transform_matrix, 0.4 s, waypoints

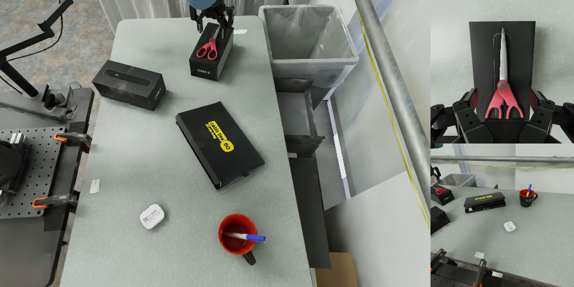R 632 409 123, -1 0 -100, 93 -38 -1, 70. Camera 597 -280 659, 3 45 -89, 100 -7 -1
matrix: 0.377 0.926 -0.007 0.632 0.926 -0.377 -0.003 0.409 -0.005 -0.005 -1.000 0.123; gripper: 0.070

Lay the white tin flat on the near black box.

matrix: 0.473 0.881 -0.002 0.655 0.881 -0.473 -0.001 0.252 -0.002 -0.001 -1.000 0.123
